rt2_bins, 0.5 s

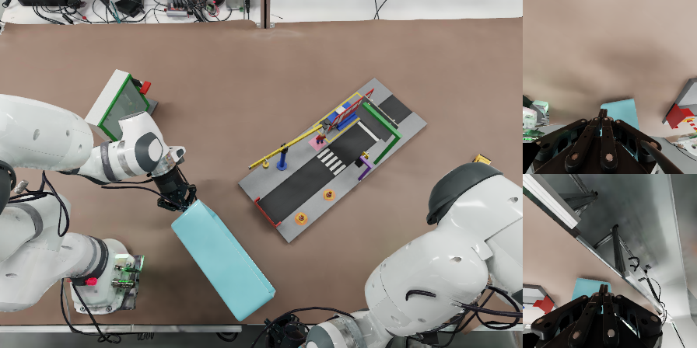R -181 7 67, 36 48 -80, -81 59 -1, 0. L 143 267 70, -54 -24 -80, 41 -91 0, 0. Camera -80 21 1045, 34 1 -94, 0 -100 -1

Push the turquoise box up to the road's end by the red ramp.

0 133 131 129 128 127 129 255 125 125 128 128 128 129 254
